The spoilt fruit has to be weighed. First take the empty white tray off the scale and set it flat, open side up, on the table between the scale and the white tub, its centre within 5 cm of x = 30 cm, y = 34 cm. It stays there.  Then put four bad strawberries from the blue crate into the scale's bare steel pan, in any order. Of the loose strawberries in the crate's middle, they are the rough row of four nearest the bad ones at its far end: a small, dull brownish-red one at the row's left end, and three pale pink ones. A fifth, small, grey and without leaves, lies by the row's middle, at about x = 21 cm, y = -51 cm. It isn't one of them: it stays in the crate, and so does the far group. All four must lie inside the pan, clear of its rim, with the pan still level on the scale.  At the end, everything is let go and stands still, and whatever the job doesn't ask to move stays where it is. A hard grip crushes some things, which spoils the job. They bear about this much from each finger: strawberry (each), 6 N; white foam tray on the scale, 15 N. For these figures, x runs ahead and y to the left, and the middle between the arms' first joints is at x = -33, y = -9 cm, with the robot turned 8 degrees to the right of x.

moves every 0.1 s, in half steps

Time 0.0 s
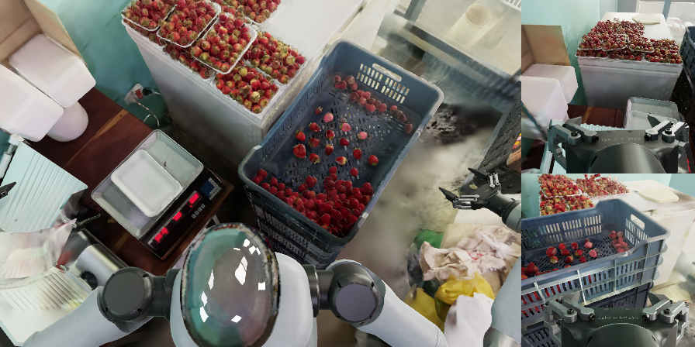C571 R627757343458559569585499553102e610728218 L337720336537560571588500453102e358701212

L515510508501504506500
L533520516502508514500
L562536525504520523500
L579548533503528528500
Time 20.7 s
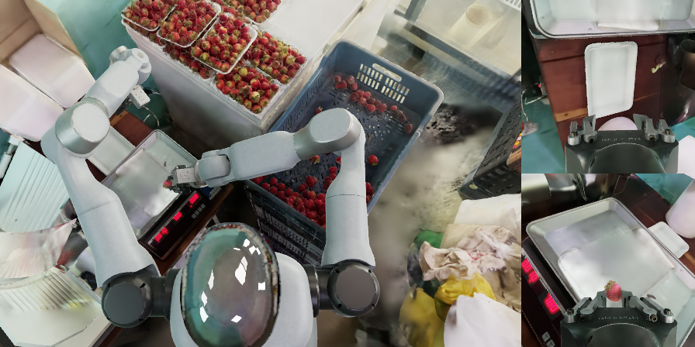C571 R415806353437577511484474595022e543706352 L365796409450586491442459430060e395683339

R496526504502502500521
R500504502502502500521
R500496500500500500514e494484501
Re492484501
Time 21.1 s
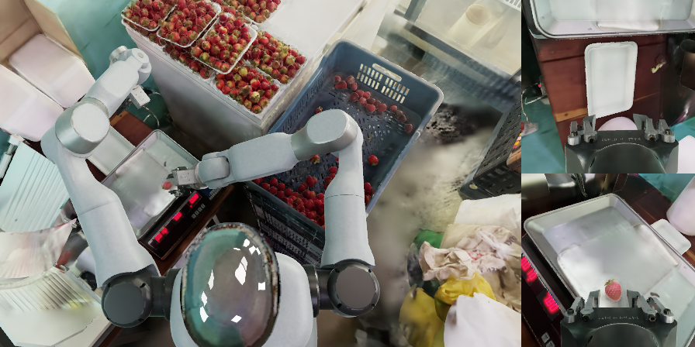C571 R415809353437577511485474595041e542708352 L365796409450586491442459430060e395683339

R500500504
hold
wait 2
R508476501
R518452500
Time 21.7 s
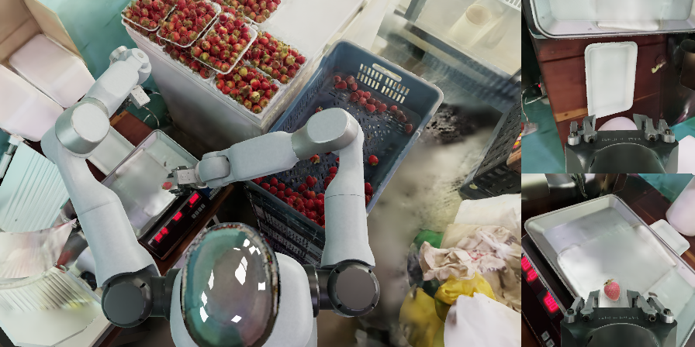C571 R416807354437577512485473595041e543704351 L365796409450586491442459430060e395683339

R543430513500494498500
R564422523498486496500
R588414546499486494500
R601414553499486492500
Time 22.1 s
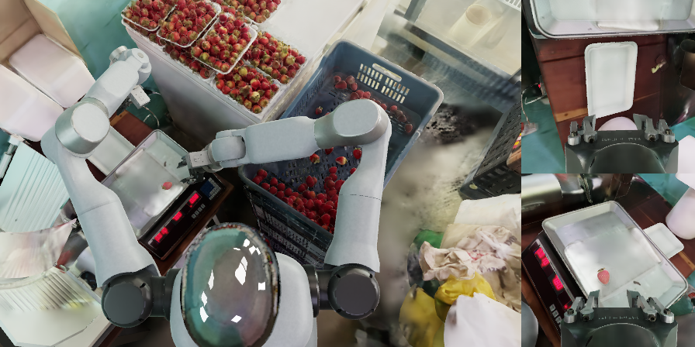C571 R430791358439579504475477594041e555689348 L365796409450586491442459430060e395683339

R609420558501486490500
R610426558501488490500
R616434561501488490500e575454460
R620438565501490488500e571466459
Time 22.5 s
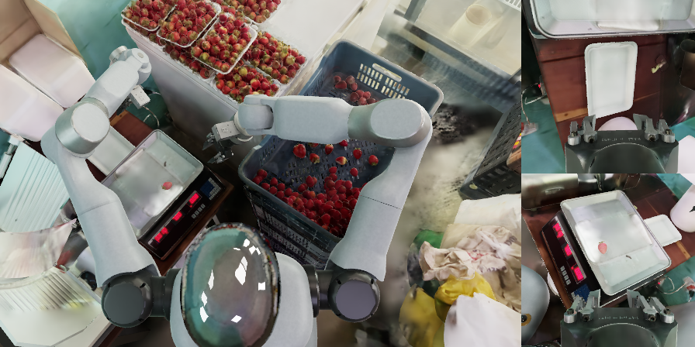C571 R454777368446584497463480590041e570676341 L365796409450586491442459430060e395683339

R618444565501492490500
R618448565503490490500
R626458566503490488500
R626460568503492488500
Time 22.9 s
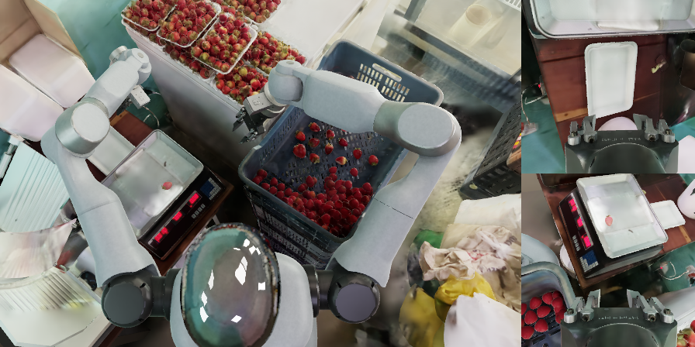C571 R478768380454588493453482586041e580670334 L365796409450586491442459430060e395683339

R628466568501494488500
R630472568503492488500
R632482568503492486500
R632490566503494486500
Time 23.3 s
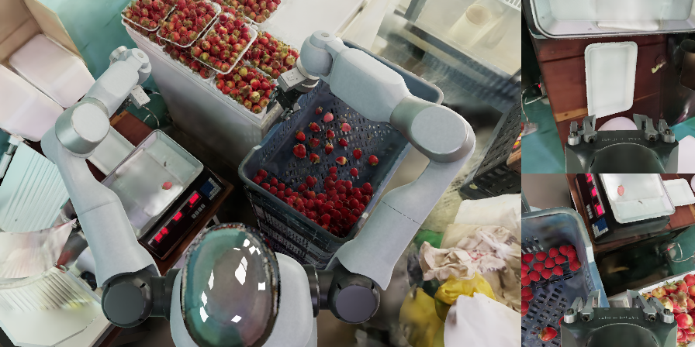C571 R501763391462592491446485583041e584669330 L365796409450586491442459430060e395683339

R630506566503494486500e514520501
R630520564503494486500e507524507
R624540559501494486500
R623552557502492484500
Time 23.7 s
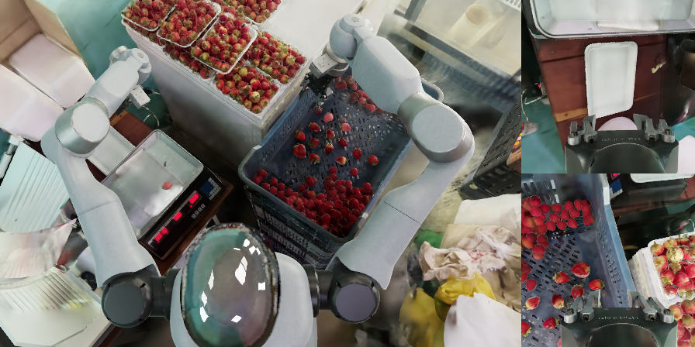C571 R527767403472595491439489578041e585673331 L365796409450586491442459430060e395683339

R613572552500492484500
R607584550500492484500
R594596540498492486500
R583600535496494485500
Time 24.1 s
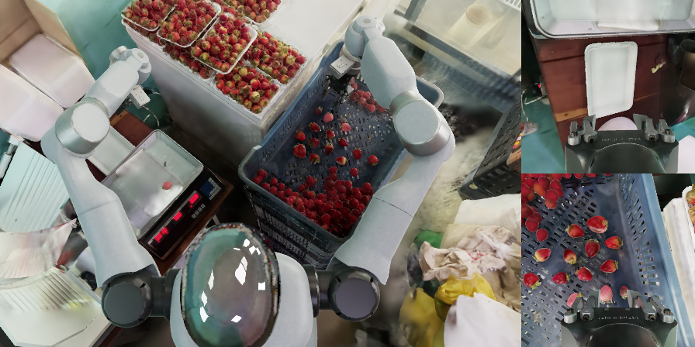C571 R551786414484598489432497573041e581684338 L365796409450586491442459430060e395683339

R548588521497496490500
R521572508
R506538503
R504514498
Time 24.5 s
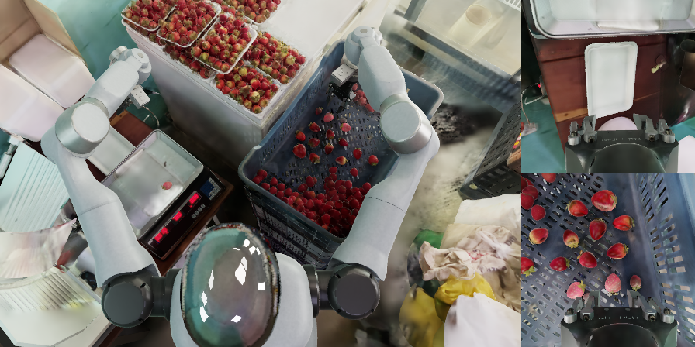C571 R555798416488598488431500572041e577692342 L365796409450586491442459430060e395683339

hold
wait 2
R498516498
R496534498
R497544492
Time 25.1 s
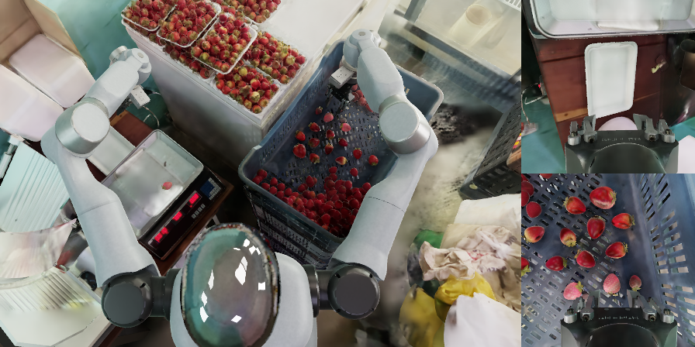C571 R555801416487599488431500572041e577694342 L365796409450586491442459430060e395683339

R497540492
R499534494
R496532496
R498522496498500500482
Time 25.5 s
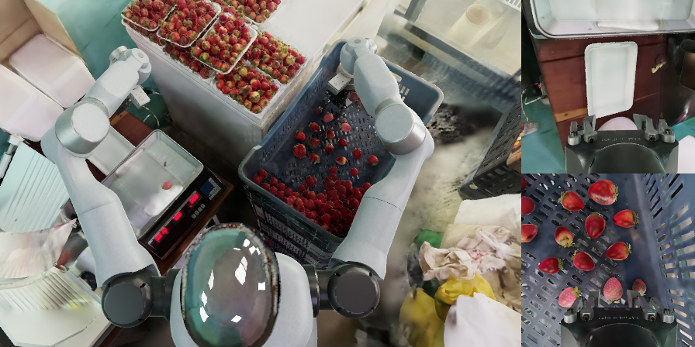C571 R554808415487598488431500572039e576697343 L365796409450586491442459430060e395683339

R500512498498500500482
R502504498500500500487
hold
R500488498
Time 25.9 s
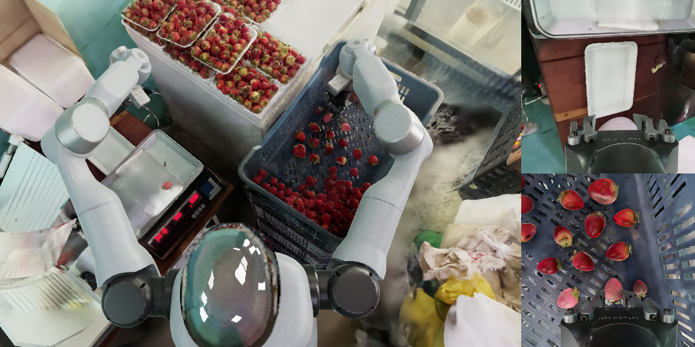C571 R554809415487598488430500572025e576698343 L365796409450586491442459430060e395683339

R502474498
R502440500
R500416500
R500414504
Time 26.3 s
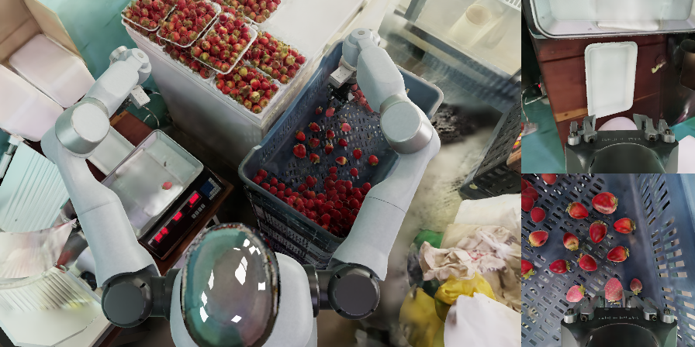C571 R554798414488598487430501572024e578692342 L365796409450586491442459430060e395683339

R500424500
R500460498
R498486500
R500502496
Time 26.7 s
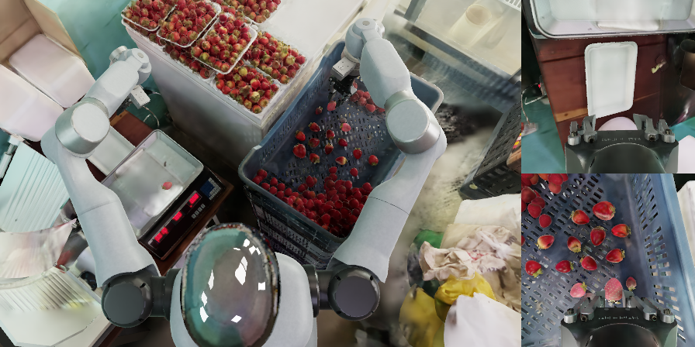C571 R554789415487598488430500572024e579686340 L365796409450586491442459430060e395683339

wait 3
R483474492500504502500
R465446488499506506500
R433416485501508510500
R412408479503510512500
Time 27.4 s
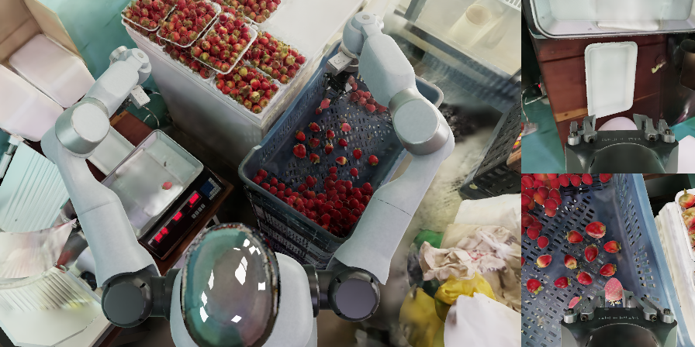C571 R545777412482598489435497576024e580680337 L365796409450586491442459430060e395683339

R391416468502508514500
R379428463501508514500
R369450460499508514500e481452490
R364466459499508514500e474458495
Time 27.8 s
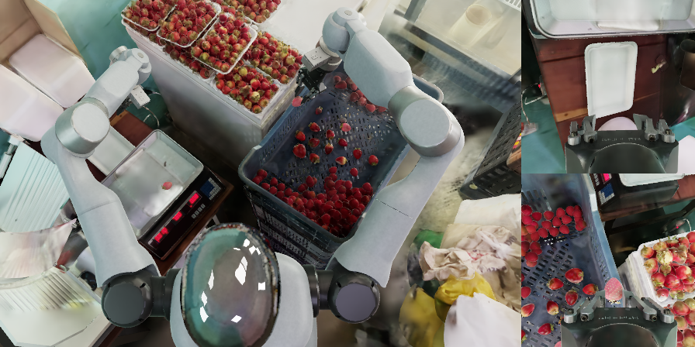C571 R519764405470595490443490582024e580671334 L365796409450586491442459430060e395683339

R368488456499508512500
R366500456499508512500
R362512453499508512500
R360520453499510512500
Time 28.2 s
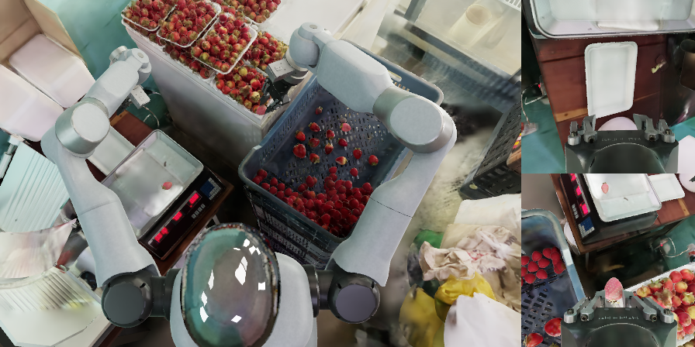C571 R492764397461592493452486586024e574669336 L365796409450586491442459430060e395683339

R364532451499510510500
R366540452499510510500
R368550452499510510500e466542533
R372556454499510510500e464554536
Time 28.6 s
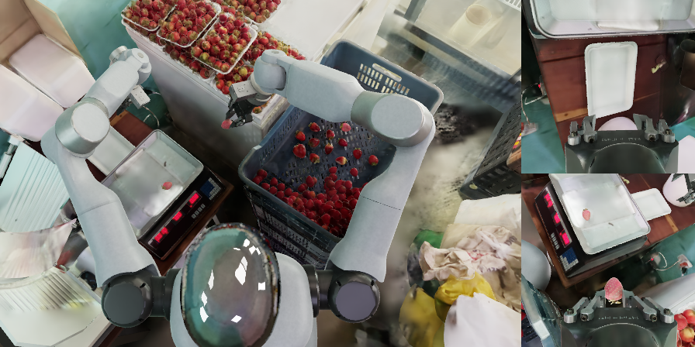C571 R465773390454589498462482591024e567674341 L365796409450586491442459430060e395683339

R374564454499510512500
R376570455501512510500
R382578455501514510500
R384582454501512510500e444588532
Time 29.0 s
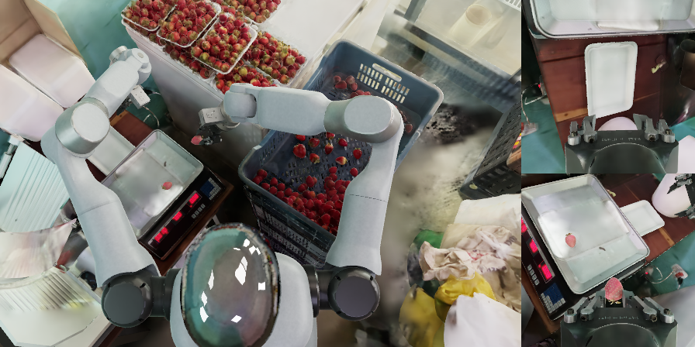C571 R443785383448585504472478593024e558685347 L365796409450586491442459430060e395683339

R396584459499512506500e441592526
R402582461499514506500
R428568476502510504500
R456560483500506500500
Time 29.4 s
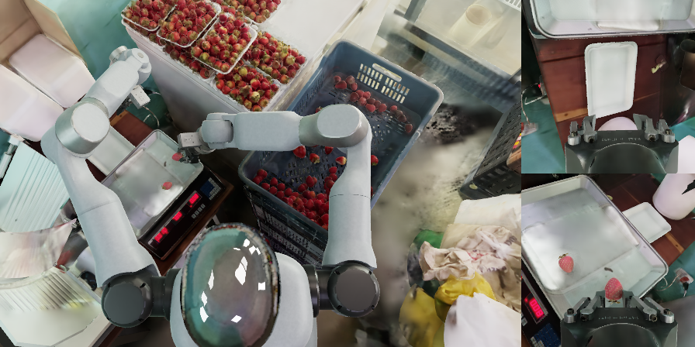C571 R423803376445583509481477596024e545702351 L365796409450586491442459430060e395683339

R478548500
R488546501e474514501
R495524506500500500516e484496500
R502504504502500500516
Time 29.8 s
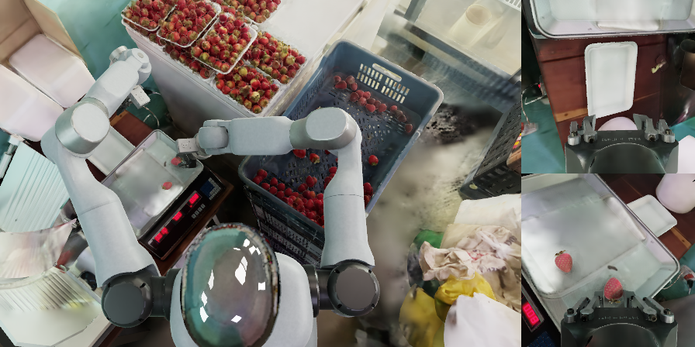C571 R421810376446583510483477596033e541706352 L365796409450586491442459430060e395683339

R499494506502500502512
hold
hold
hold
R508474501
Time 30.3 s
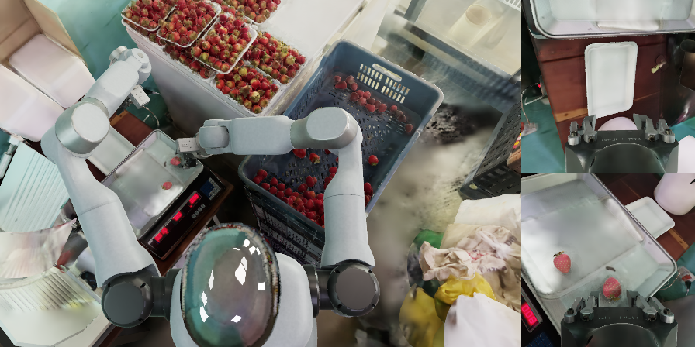C571 R421809376445583510483477596040e542704352 L365796409450586491442459430060e395683339

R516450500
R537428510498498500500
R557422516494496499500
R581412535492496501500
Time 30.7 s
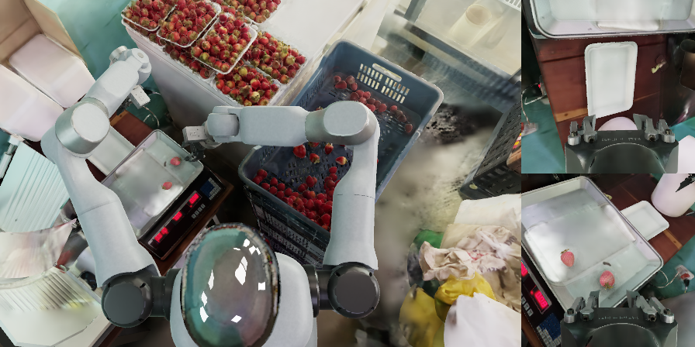C571 R429798377445584507481480596040e549696351 L365796409450586491442459430060e395683339

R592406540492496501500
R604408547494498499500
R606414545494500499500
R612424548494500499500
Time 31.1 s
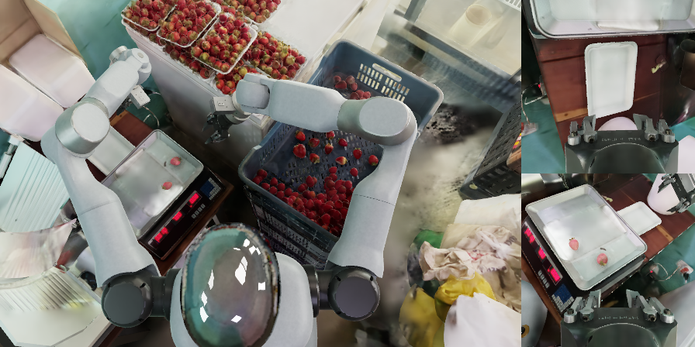C571 R452778385445584498478488597040e566683344 L365796409450586491442459430060e395683339

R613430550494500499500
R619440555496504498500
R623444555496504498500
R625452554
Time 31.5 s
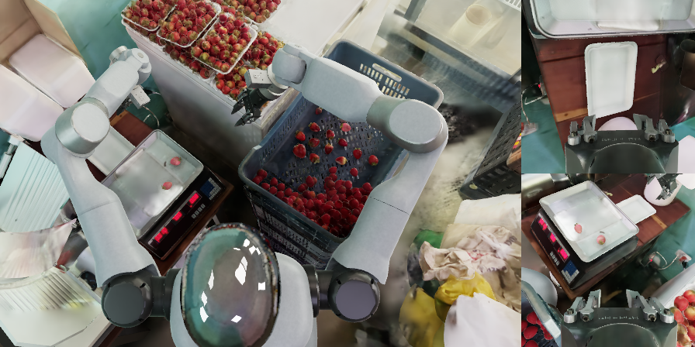C571 R476766393446584494477493597040e578678338 L365796409450586491442459430060e395683339

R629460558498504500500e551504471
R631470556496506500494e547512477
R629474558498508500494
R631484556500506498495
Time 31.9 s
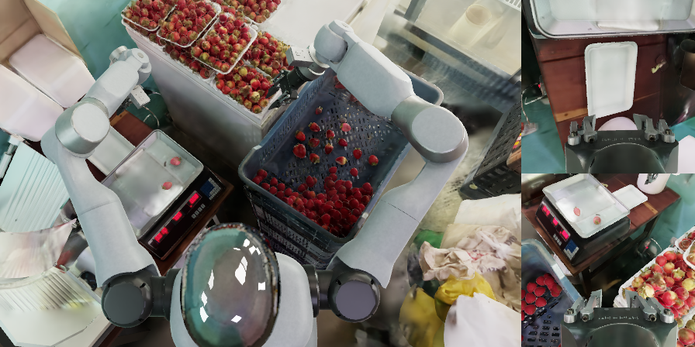C571 R502760403446584493479495598035e586679333 L365796409450586491442459430060e395683339

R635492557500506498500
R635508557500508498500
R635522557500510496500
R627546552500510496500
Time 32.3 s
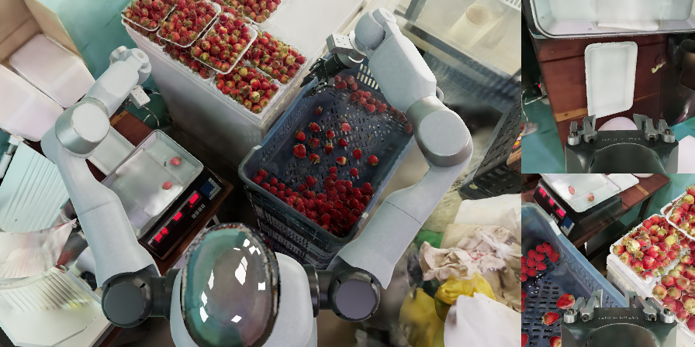C571 R529762414448585495483495598035e590683332 L365796409450586491442459430060e395683339

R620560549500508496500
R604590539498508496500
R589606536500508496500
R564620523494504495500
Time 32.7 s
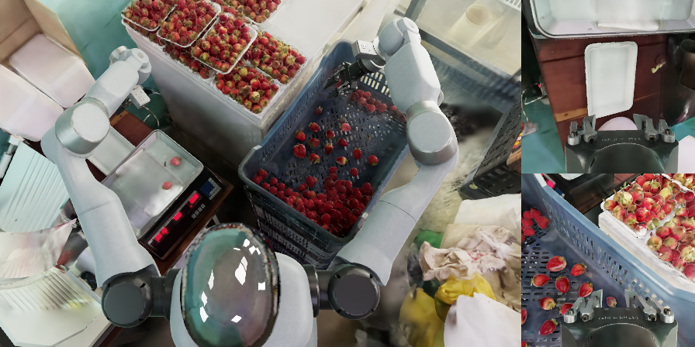C571 R548780421449586497487496599034e587695336 L365796409450586491442459430060e395683339

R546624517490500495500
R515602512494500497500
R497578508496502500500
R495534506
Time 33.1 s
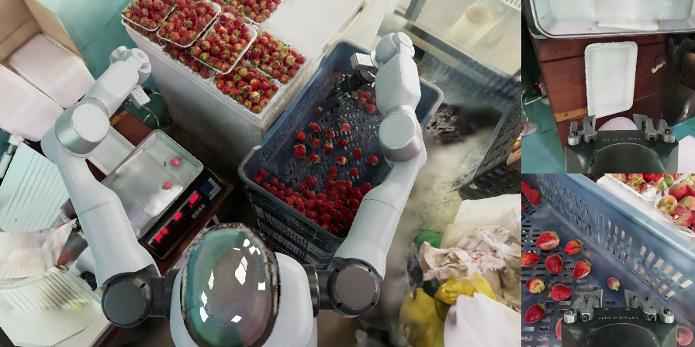C571 R551799422450587492486501599034e578709343 L365796409450586491442459430060e395683339

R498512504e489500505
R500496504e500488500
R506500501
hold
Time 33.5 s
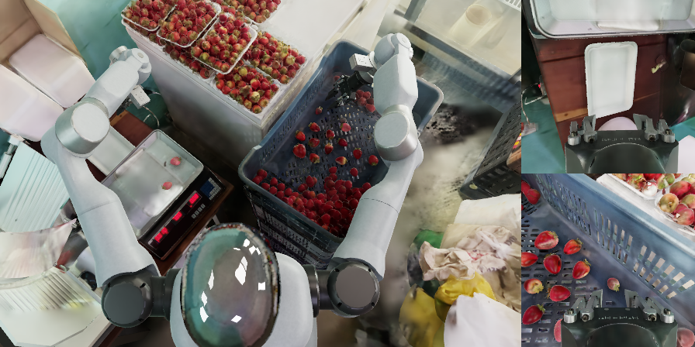C571 R551799423450586492486501599034e576710343 L365796409450586491442459430060e395683339

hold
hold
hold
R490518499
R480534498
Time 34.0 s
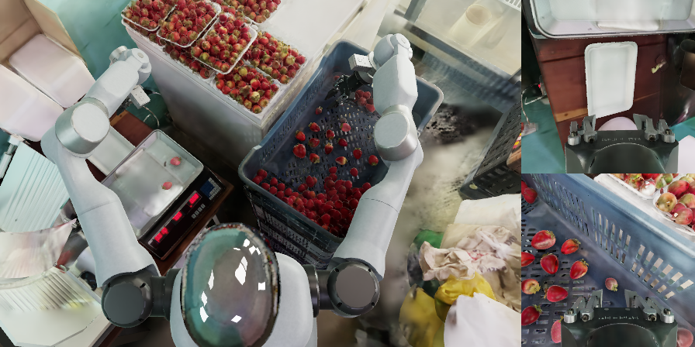C571 R550801423450586493487500599034e576710343 L365796409450586491442459430060e395683339

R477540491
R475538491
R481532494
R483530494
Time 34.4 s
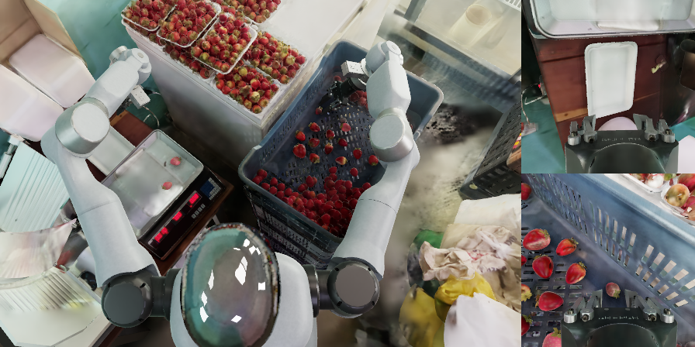C571 R546808422450586493487500599034e575713344 L365796409450586491442459430060e395683339

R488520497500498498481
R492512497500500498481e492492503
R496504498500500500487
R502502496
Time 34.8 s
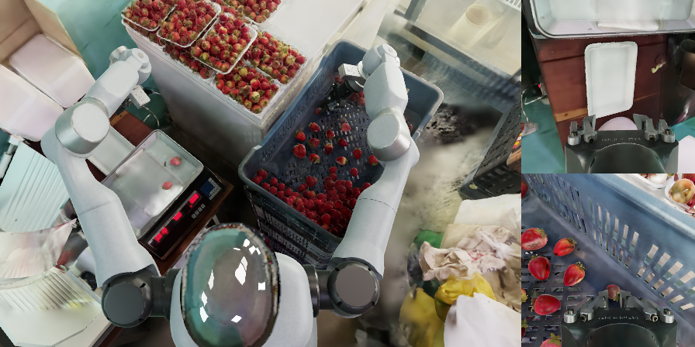C571 R545810422450587493487500599017e575712344 L365796409450586491442459430060e395683339

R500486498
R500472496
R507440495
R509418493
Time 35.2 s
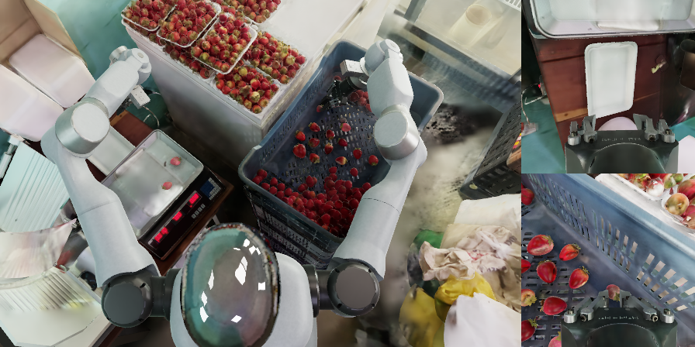C571 R545804421450587493487501599016e577707343 L365796409450586491442459430060e395683339

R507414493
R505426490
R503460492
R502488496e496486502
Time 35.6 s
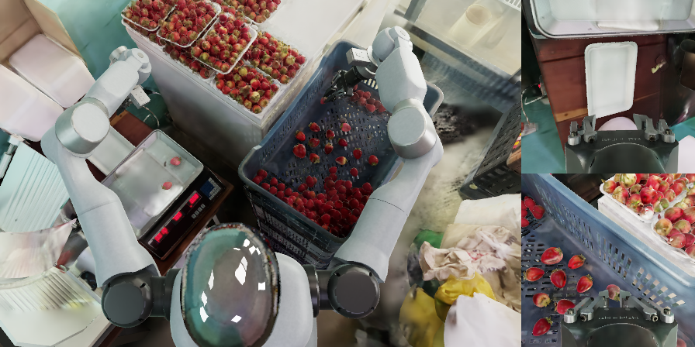C571 R547789421450586494487500599016e581697341 L365796409450586491442459430060e395683339

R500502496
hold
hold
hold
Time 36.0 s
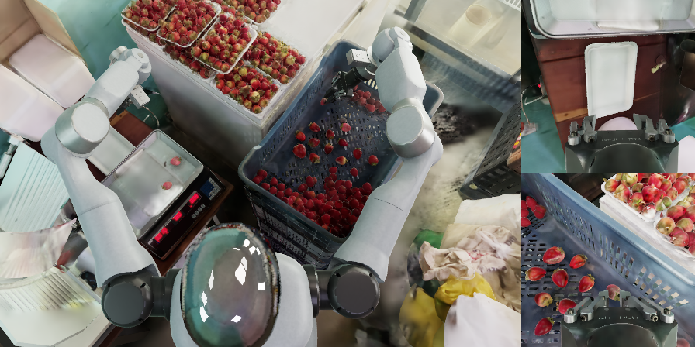C571 R547790420450587493487501599016e581696341 L365796409450586491442459430060e395683339

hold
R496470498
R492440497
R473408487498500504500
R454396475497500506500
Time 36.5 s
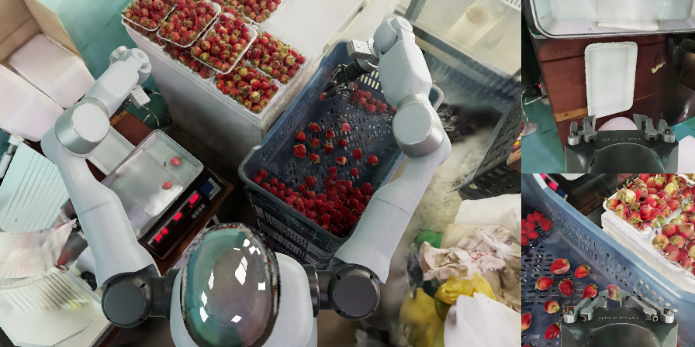C571 R545779419450586492487501599016e582690339 L365796409450586491442459430060e395683339

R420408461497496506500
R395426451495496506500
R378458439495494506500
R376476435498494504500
